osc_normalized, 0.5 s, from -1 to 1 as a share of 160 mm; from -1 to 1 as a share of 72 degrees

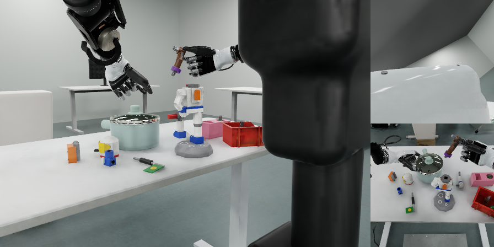R 496 -78 317, 47 70 54, 83 -13 -54, 25, tips -67 134 179, -67 174 195, -65 125 142, -84 131 131, -103 137 119. L 473 74 192, -19 -86 -47, 98 -17 -9, 43, tips 38 108 195, 41 182 210, 45 124 155, 66 127 146, 87 134 139. Camera -271 556 254, 75 -64 -18, -65 -76 0

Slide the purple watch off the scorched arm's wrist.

[0.000, 0.000, 0.000, 0.000, 0.000, 0.000, 1.00, 0.000, 0.000, 0.000, 0.000, 0.000, 0.000, 0.000, 0.000, 0.000, 0.000, 0.000, 0.000, 0.000, 0.000, 0.000, 0.109, -0.490, 0.426, -0.027, 0.021, -0.157, -0.04, 0.000, 0.000, 0.000, 0.000, 0.000, 0.000, 0.000, 0.000, 0.000, 0.000, 0.000, 0.000, 0.000, 0.000, 0.000]
